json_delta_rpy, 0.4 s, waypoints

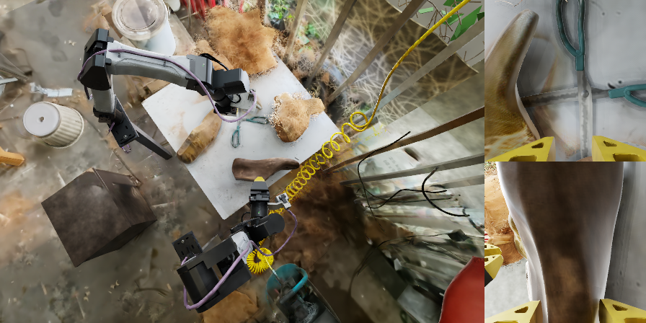R 336 -190 59, 54 78 -32, -10 -32 -94, 31. L 399 74 110, 32 -14 -94, -67 -73 -11, 21. Camera 236 -235 912, 10 16 -98, 85 -53 0

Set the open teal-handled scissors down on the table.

{"right": {"position": {"x": -13.9, "y": 9.7, "z": 2.2}, "rotation": {"roll": 2.7, "pitch": 0.6, "yaw": 5.5}, "grip": 0.00}, "left": {"position": {"x": 5.9, "y": -7.5, "z": -17.5}, "rotation": {"roll": 1.4, "pitch": -0.3, "yaw": -0.7}, "grip": 0.21}}
